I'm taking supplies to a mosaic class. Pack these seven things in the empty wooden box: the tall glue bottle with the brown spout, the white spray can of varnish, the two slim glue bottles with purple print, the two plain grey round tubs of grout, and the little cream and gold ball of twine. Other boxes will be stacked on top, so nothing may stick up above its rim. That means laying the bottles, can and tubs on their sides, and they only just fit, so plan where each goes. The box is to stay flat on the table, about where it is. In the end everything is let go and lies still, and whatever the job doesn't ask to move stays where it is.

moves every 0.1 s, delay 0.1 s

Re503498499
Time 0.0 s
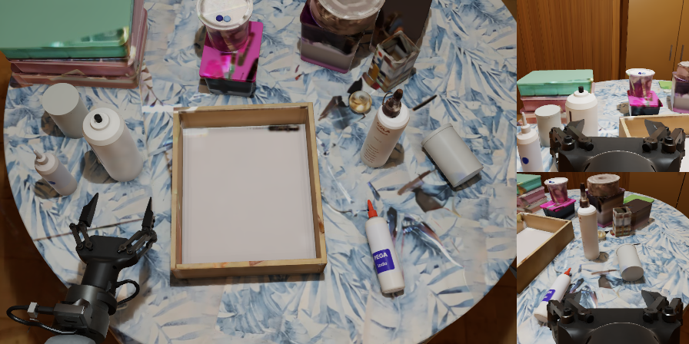C568 R608713306464558572590503543090e584692180 L444710329510525596599498490090e429692170

R501499501500497499500e510494497
R502498501500494498500e521487496
R504498502500491497500e532479494
R504498502500489497500e541471494
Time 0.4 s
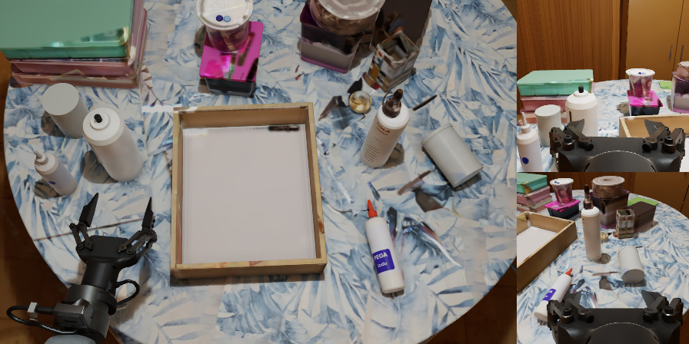C568 R608711306459558571587500550090e591687179 L444710329510525596599498490090e429692170

R504497503499487497500e548463496
R503497505499486498500e554455501
R502497509499485498500e557448507
R499499511498485499500e558443516
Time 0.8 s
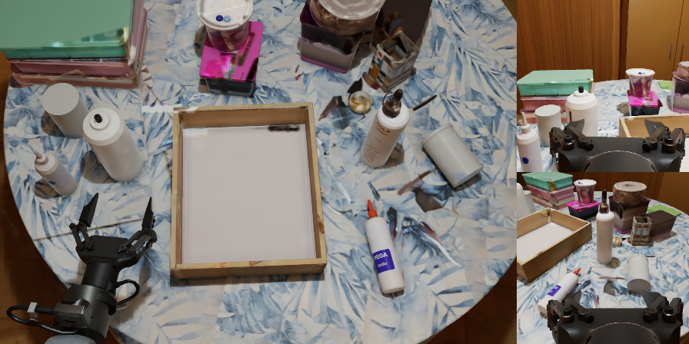C568 R609708309448557563576497565090e610671180 L444710329510525596599498490090e429692170

R496499516498485501500e557439526
R493501520497486502500e553438537
R491504524497487502500e548439547
R486507528497488503500e541442557
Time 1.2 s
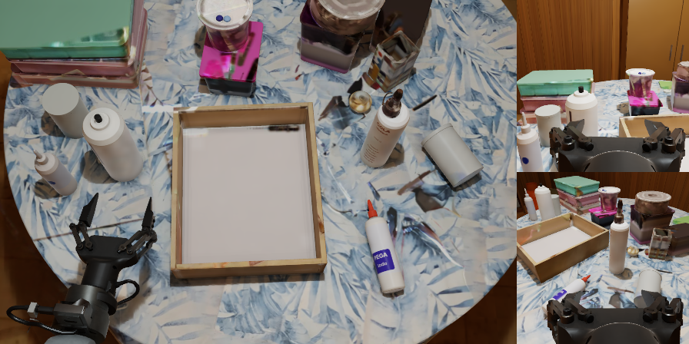C568 R606705319434554552562499579090e630648193 L444710329510525596599498490090e429692170

R483512532496490504500e533448566
R479517535496492504500e524456572
R476522537497494504500e515465576
R473526537497495505500e507475577
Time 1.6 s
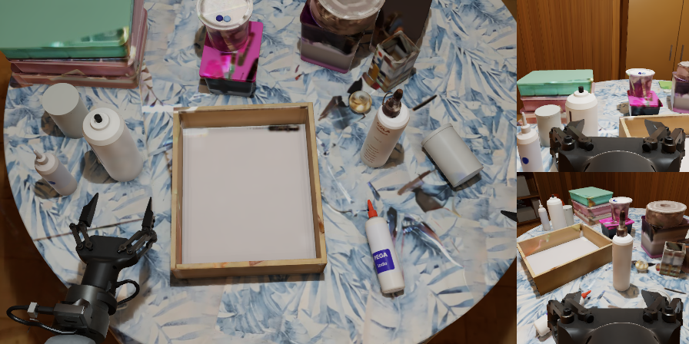C568 R598708334425548545554504584090e640631219 L444710329510525596599498490090e429692170

R471531535497496504500e500485576
R470534533497497503500e493493571
R468533531498498503500e489500565
R470532527499499503500e486504557
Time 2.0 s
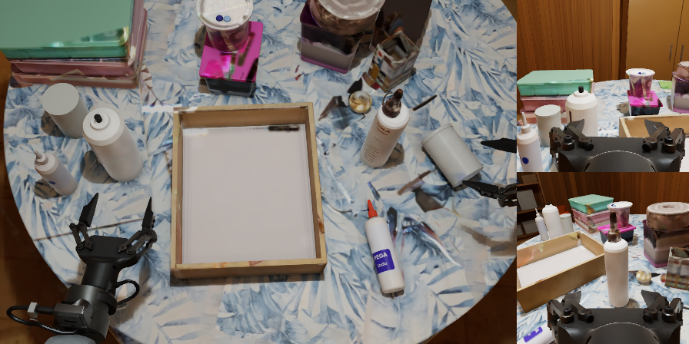C568 R587718350421543543551508585090e639626245 L444710329510525596599498490090e429692170

R471530521499499503500e485508548
R476528515e486509538
R482520511499499501500e489508527
R489512506e493505516
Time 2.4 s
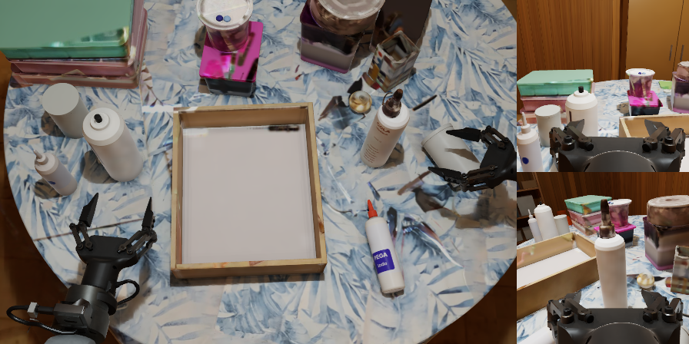C568 R577726358419540543551510586090e635628261 L444710329510525596599498490090e429692170

R496509500e497502506
R500504499
hold
hold
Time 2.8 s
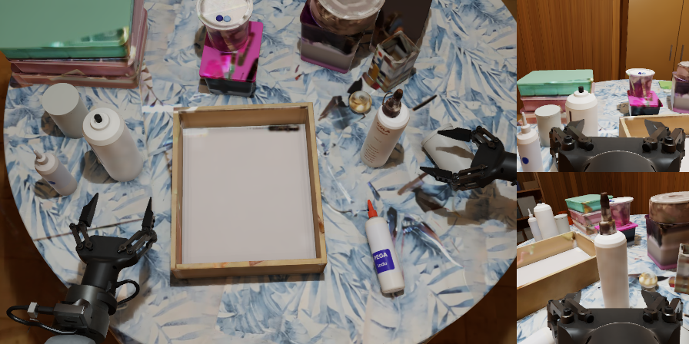C568 R576728358419540542550511586090e632630265 L444710329510525596599498490090e429692170

hold
R492504508503499499500
R484507516506498499500
R472512520507496499500
R467515524508496499500
R467515519504497500500
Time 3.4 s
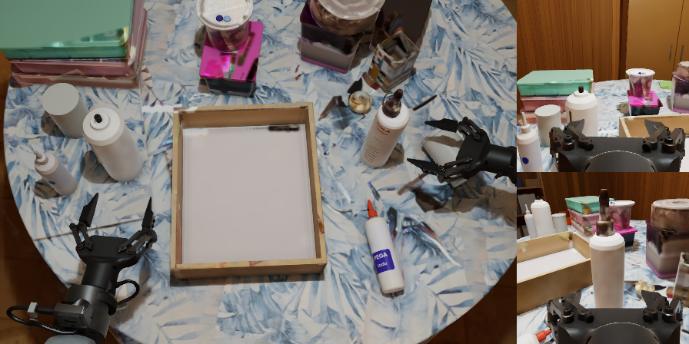C568 R568732366418537544548500588090e629633271 L444710329510525596599498490090e429692170

R470514513e488518513
R478510510e493516506
R484507508
R490505504500500500481
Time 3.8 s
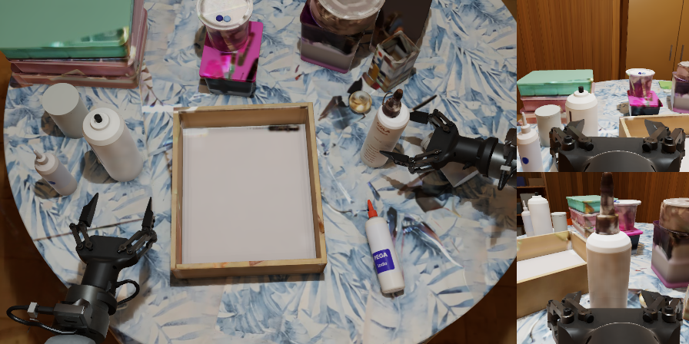C568 R559736371418536544547500588090e624639277 L444710329510525596599498490090e429692170

R493503502500499500481
R497501501500499500460
R498500500500500500460e502504496
R499499500500500500460e502503496
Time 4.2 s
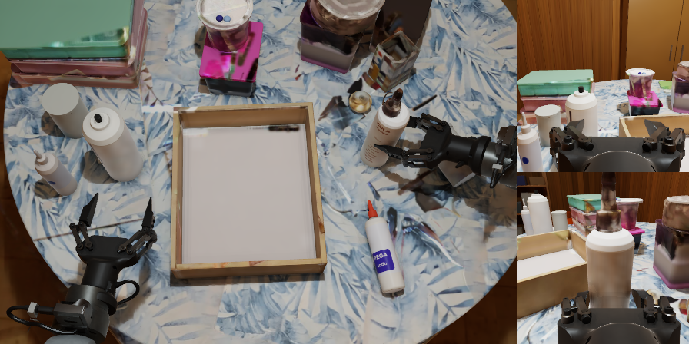C568 R557737371417537543546500589057e623640278 L444710329510525596599498490090e429692170

R501499500500501501460
R500499500500500500460
R500499500500500500460
hold
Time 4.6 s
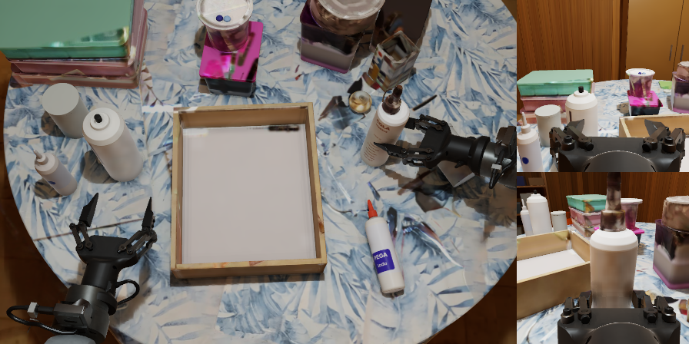C568 R557737371418537543546500589056e624640277 L444710329510525596599498490090e429692170

hold
R500493500
R500487500
R500478502
R500474503
R500481504
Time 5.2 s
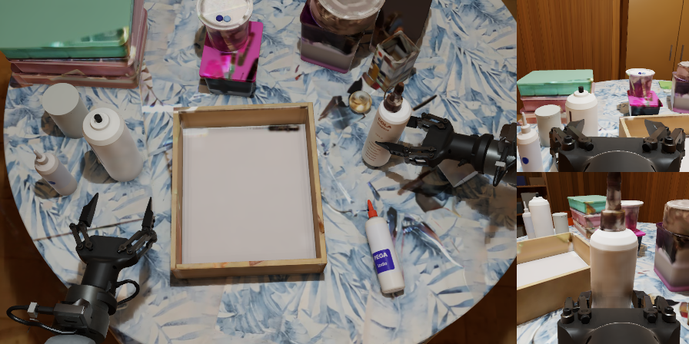C568 R557732370418537543546501589056e626638275 L444710329510525596599498490090e429692170

R500491503e503501495
R500497501e502503496
R500497502
R499498502
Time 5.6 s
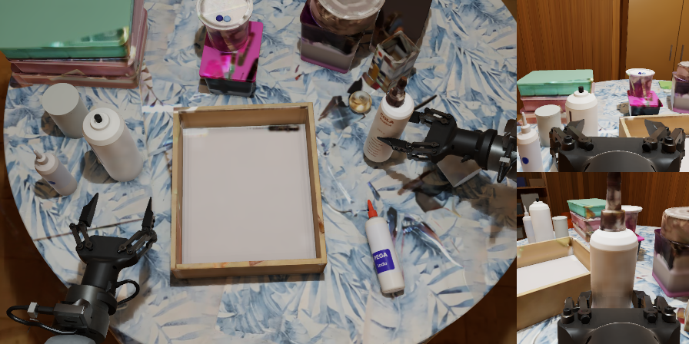C568 R557729371418537543546500589056e627636273 L444710329510525596599498490090e429692170

R499497502
R499498502
R500498502
R500498501
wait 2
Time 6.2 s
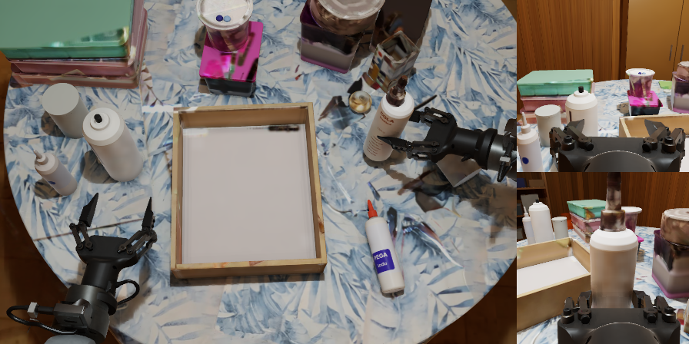C568 R557729371418537543546500589056e628636273 L444710329510525596599498490090e429692170

hold
R497498500503497497490
R494496499506494494490
R484488497510490489490
R475484495513486486490
R465476495515484485490
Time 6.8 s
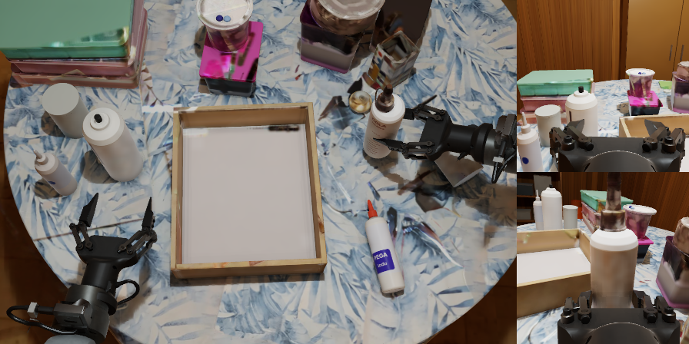C568 R551726369418544537532481593056e628632273 L444710329510525596599498490090e429692170

R462475495515484484490
R457474493516484485490e501485499
R457475493516484485490e499487502
R455478492516483485490
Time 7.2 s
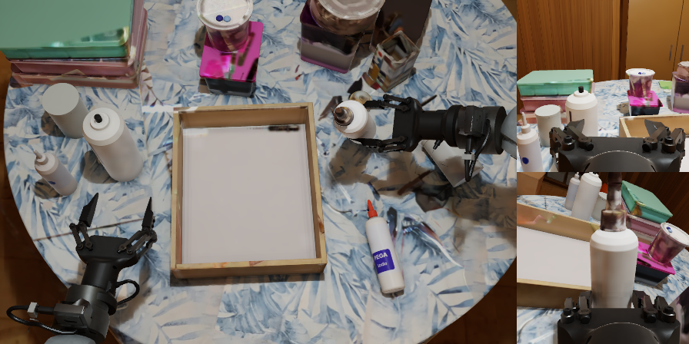C568 R536720366423557529502456590056e627625275 L444710329510525596599498490090e429692170

R454480493516482485490
R452486492516481486490
R453490492516481486490
R453497490516482485490
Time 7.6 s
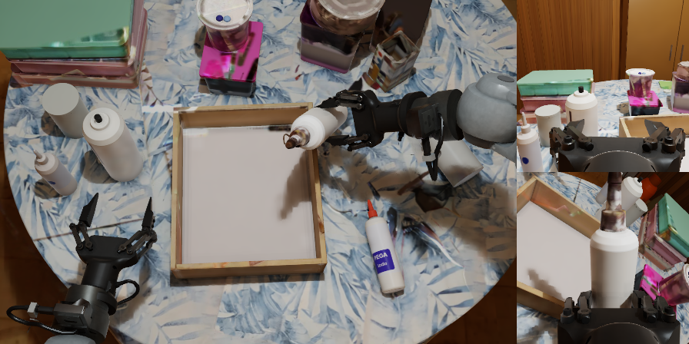C568 R519715363430567525468440574056e623620280 L444710329510525596599498490090e429692170

R452501490516482484490
R451507488515482483490
R450509489516482483490
R447514490516482484490
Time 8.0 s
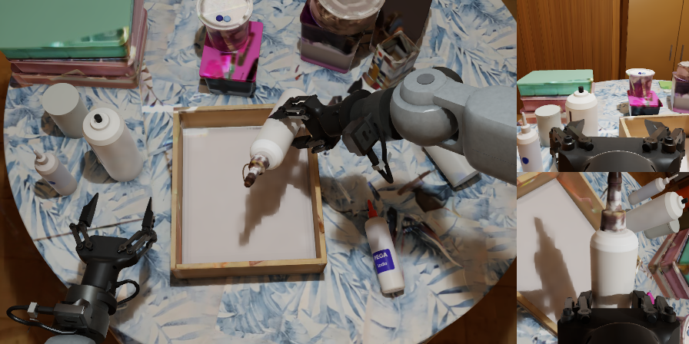C568 R502718360442577526438437547056e611615292 L444710329510525596599498490090e429692170

R445519491516482484490
R443525492515482483490
R442529491514482483490
R450527495513484486490
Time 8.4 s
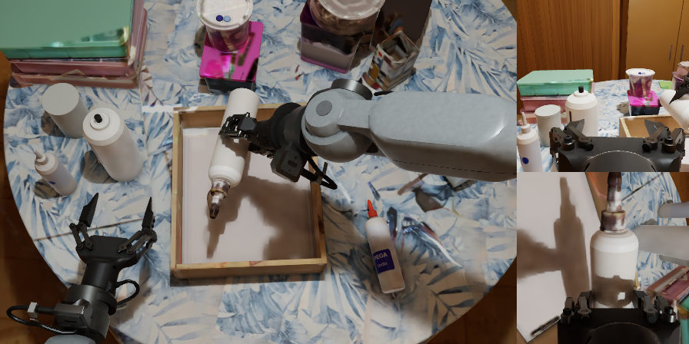C568 R484725359452582531419445520056e593613304 L444710329510525596599498490090e429692170

R458523496511487488490
R474517499508491491490
R481511499506493494490
R493507502504497496490
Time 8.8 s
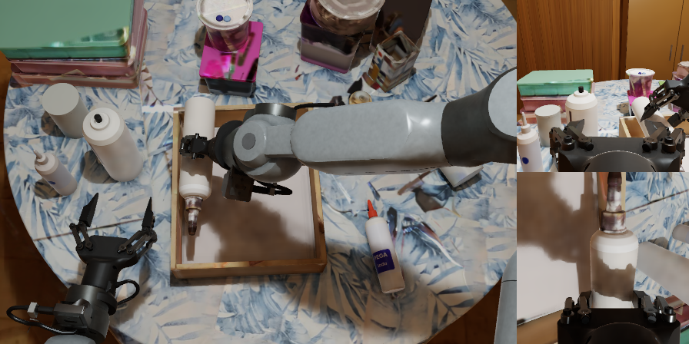C568 R468733357459584536410457497056e573613311 L444710329510525596599498490090e429692170

R499503502
R502502502
R502501503
R502501503
R502501503
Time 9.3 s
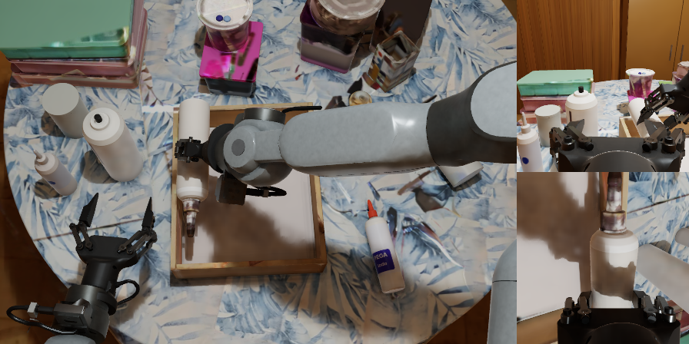C568 R468733357460584536409459496056e570613312 L444710329510525596599498490090e429692170

R502501502
hold
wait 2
R500507500501500500490
R501514499502500501490
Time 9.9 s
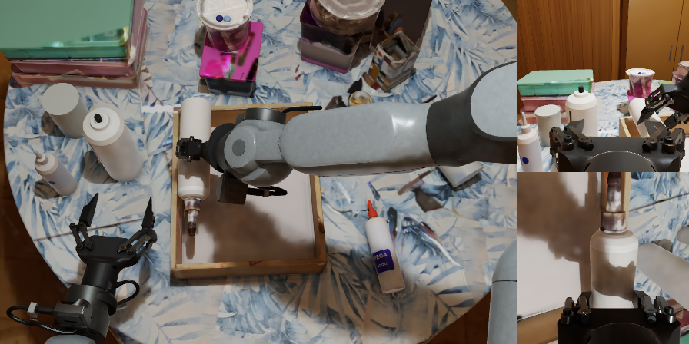C568 R468734358460584538409459496056e570615312 L444710329510525596599498490090e429692170

R501525498
R501532500
R500533502e497529502
R500532503e498531501
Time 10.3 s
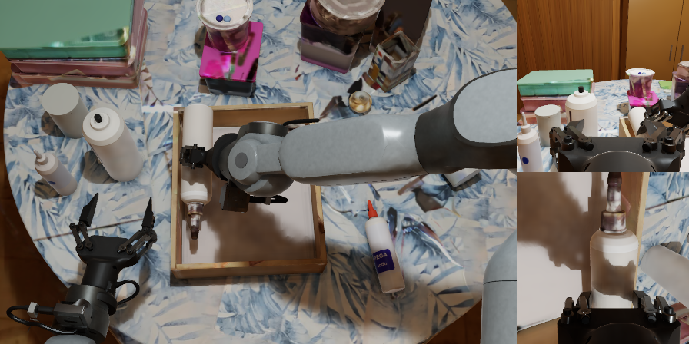C568 R468745359460583539409459494056e568621313 L444710329510525596599498490090e429692170

R499528500
R499523500
R498515499
R499511499
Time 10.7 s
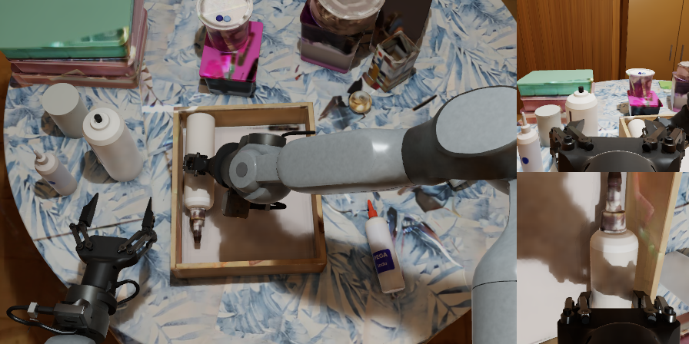C568 R468754359460583538409458495056e567630313 L444710329510525596599498490090e429692170

R499505499500499500515e505512498
R499502499500499500515e507511498
R499500500500501501513
R501501499499501500505
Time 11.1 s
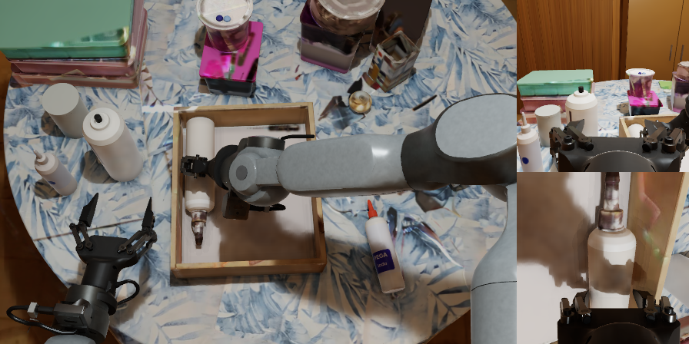C568 R468755360459583539409458494068e568633313 L444710329510525596599498490090e429692170

R501502497
R500501498
R501501499
hold
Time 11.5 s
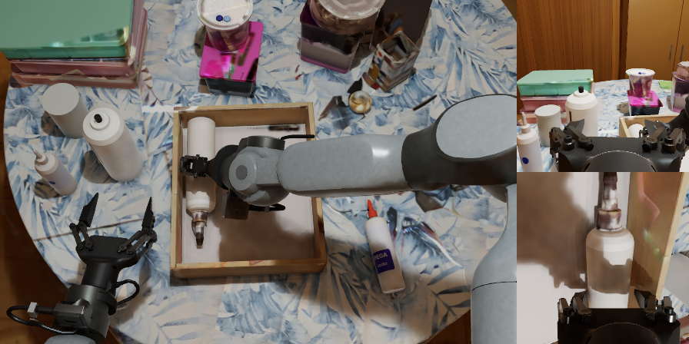C568 R468756359460583538409458495071e569632313 L444710329510525596599498490090e429692170

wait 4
R503493500
R506485500
R511472502
R515464503
R527462510500501499500
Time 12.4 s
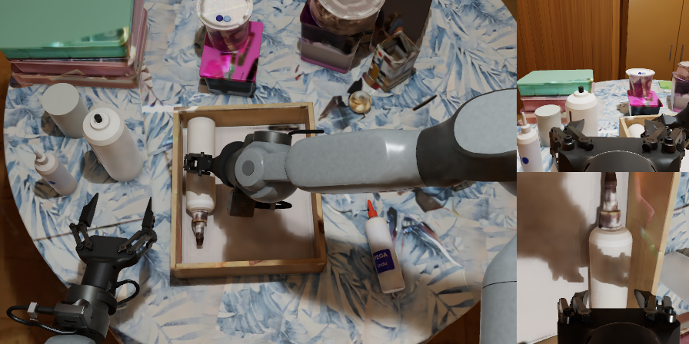C568 R471749359460584537409459495071e573628312 L444710329510525596599498490090e429692170

R537463516498502498500
R550472526496504497512
R558480532494506495512
R563486535494508492508
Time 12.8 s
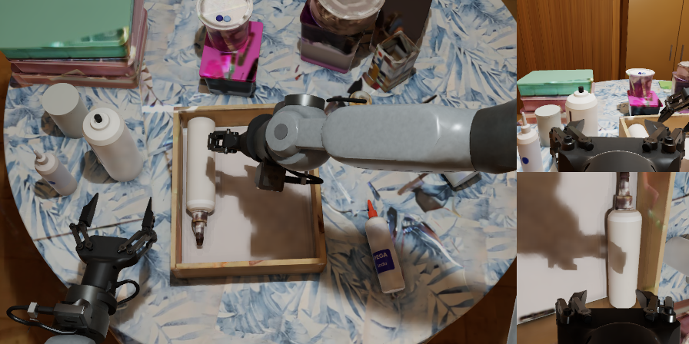C568 R490737365466589531407463502080e584617309 L444710329510525596599498490090e429692170

R562487536495508490500
R561491534496507490500
R562494534497507491500
R563501532497506492500
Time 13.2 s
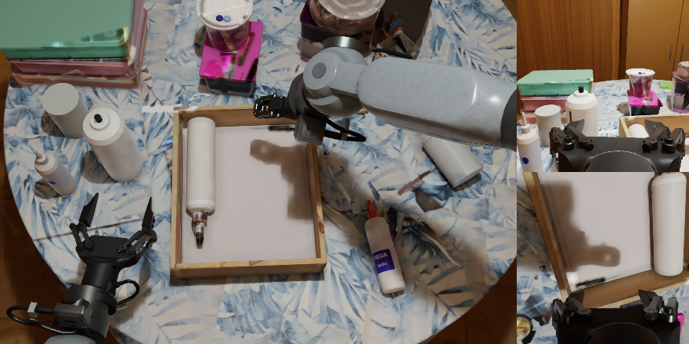C568 R515734377481595527404477513082e588613307 L444710329510525596599498490090e429692170

R562505532498506493500
R562511531498505493500
R562516529497503492500
R554518526497503491500
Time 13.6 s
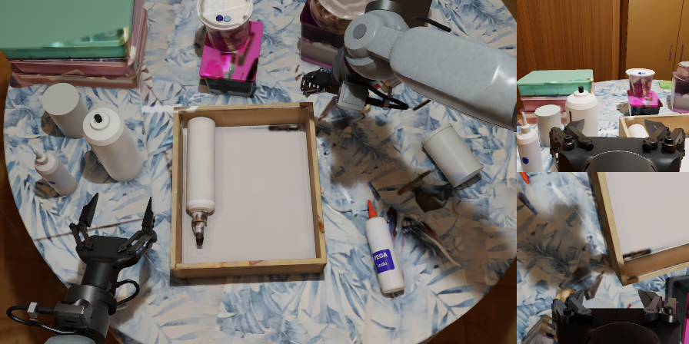C568 R539738389492597523403488519082e588614307 L444710329510525596599498490090e429692170

R543517523497502491500
R529514516498501493500
R523510512499501494500
R512506505499500496500
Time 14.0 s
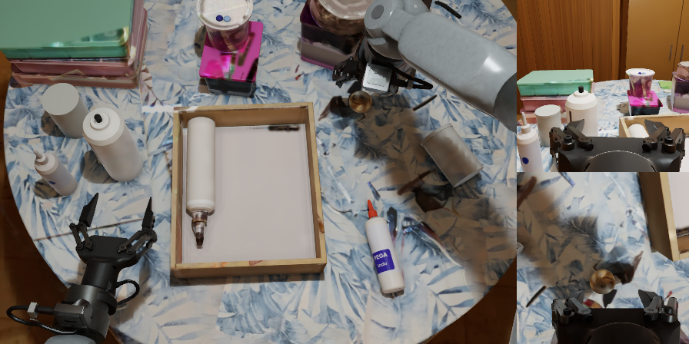C568 R553743396502598520402498522082e584619309 L444710329510525596599498490090e429692170

R504502503
hold
hold
hold
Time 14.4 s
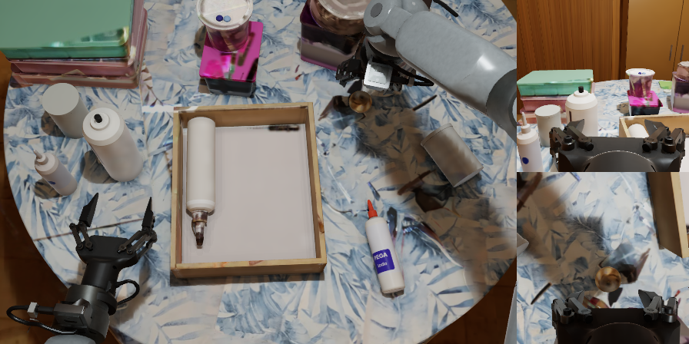C568 R554743397504598520402499522082e581622310 L444710329510525596599498490090e429692170

hold
R502513501
R503526502
R502534502
R502534504
R501527504
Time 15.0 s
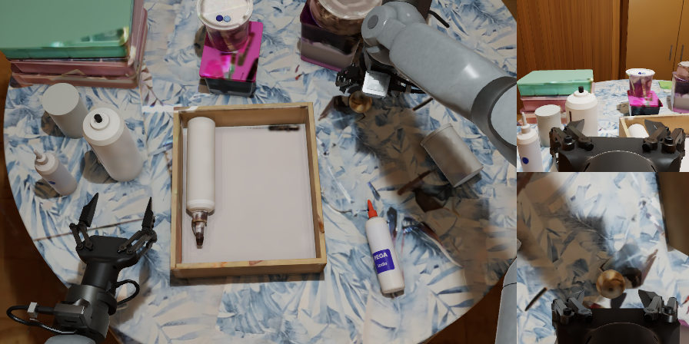C568 R555754399504598520402499522082e578628311 L444710329510525596599498490090e429692170

R501522503
R499513502499500500483
R499508501500500500483
R499503502500500500460
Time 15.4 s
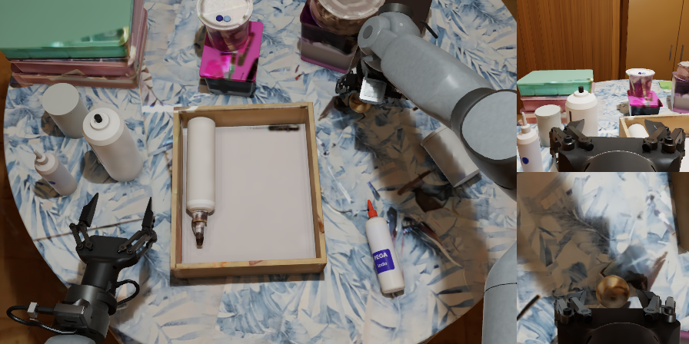C568 R555760399504598519402500522069e574634311 L444710329510525596599498490090e429692170

R500501500500500500460
R500500501500500500460
R499500500500500500460
R500500500500500500460
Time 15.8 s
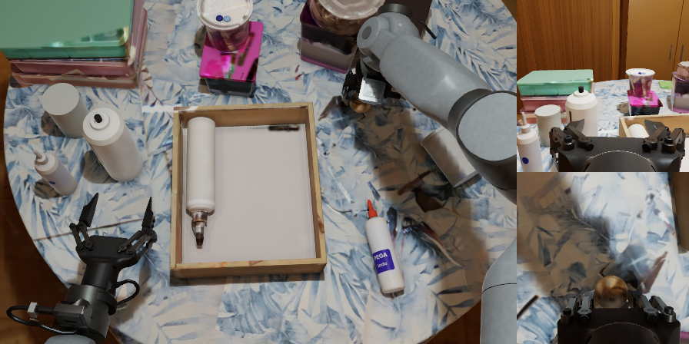C568 R555761399504598519402500522046e574635311 L444710329510525596599498490090e429692170

R499500500500500500460
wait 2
R500493500
R500487500
R501479502
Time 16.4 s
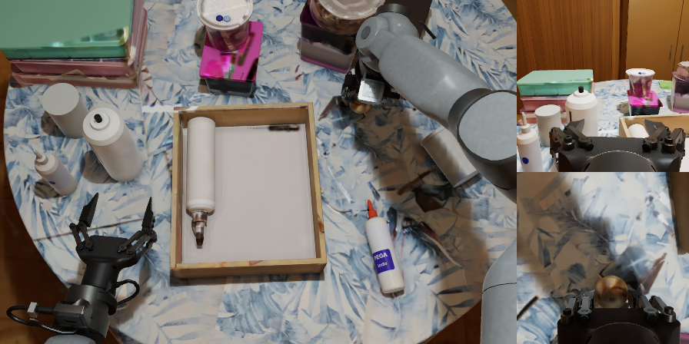C568 R555760399504598518402500521046e574634311 L444710329510525596599498490090e429692170

R501475503
R500482503
R499492503e500491500
R499498501
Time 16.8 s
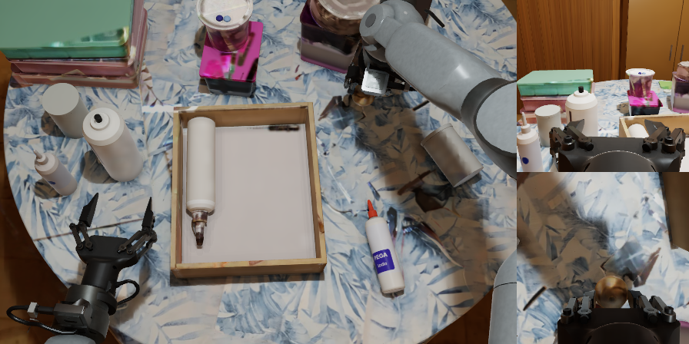C568 R555753399504598518402500522046e576629311 L444710329510525596599498490090e429692170

R501498502
R499498502
R499498502
R499498501
hold
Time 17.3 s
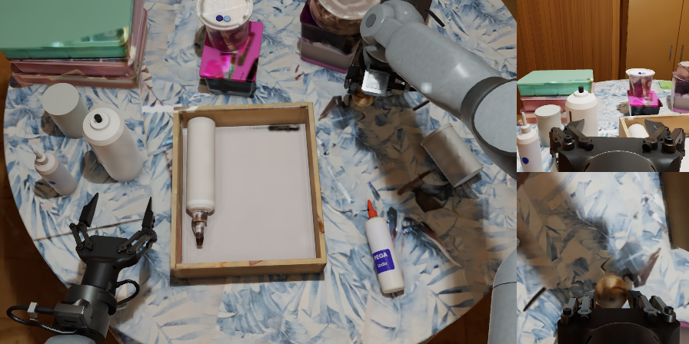C568 R555753399504598519402500522046e576628311 L444710329510525596599498490090e429692170

hold
hold
hold
R498498497501494501490 L491506502501502501489
R496495494501488501490 L481512503502504502490
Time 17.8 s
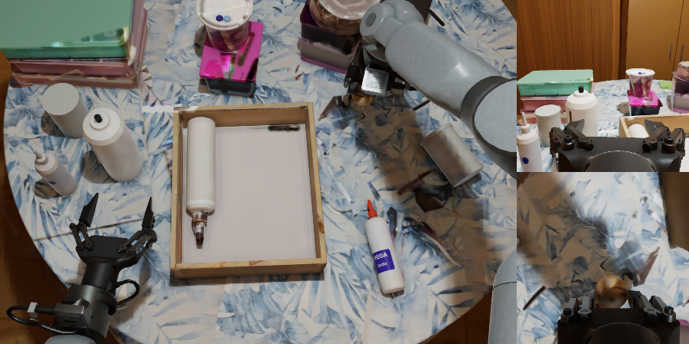C568 R553753399502598520402499518046e578626311 L444710330512524596599498488086e426691170

R494487483501482500490 L466522504502506503493
R488481475502476500490 L459527506502508502500e465493510
R481475466502473501490 L450532507500508502500e460493516
R480473462502472501490e516454488 L447533508498509502500
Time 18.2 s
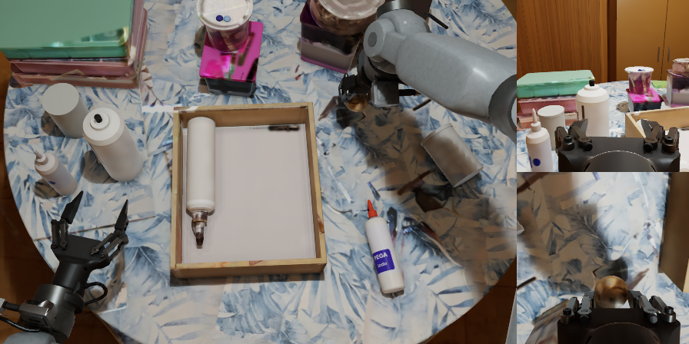C568 R548746390495597522401499484046e584615308 L430719332523521595597500476080e415689174

R479473460501472502490e510454487 L445533509496509503500
R481473460501471500490 L444532510495509503500
R480475461501471501490 L445531512494508503500
R477477460500471502490 L445531513493506503500
